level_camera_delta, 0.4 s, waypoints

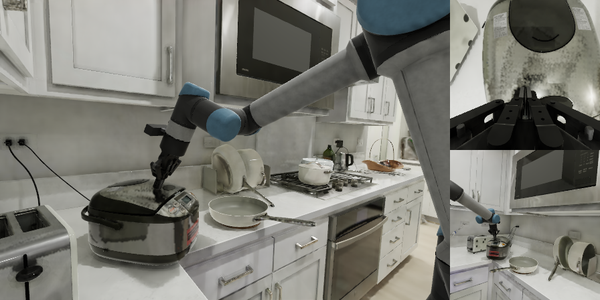R -192 164 638, -39 91 13, 32 0 95, 1. Camera 393, 0 9 100, 100 -3 0

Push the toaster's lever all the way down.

R482452416500500500499
